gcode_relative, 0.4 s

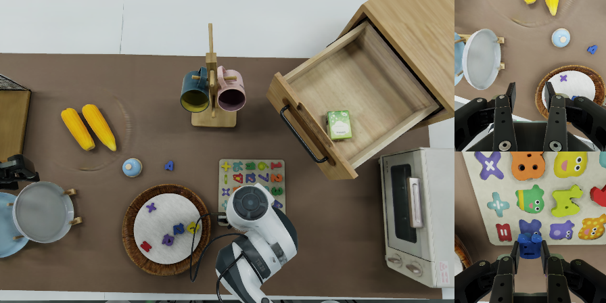R 376 -50 40, -23 3 -97, -4 -100 -2, 30. L 494 405 353, -7 -1 -100, 37 -93 -2, 40. Camera 481 -15 859, 15 0 -99, 1 -100 0

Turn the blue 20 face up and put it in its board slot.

T1 G91 G1 X-0.2 Y0.0 Z-6.1 A0.3 B0.1 C-0.2 S0.0
T2 G91 G1 X-0.5 Y-0.2 Z-0.2 A0.0 B0.2 C-0.4 S40.3
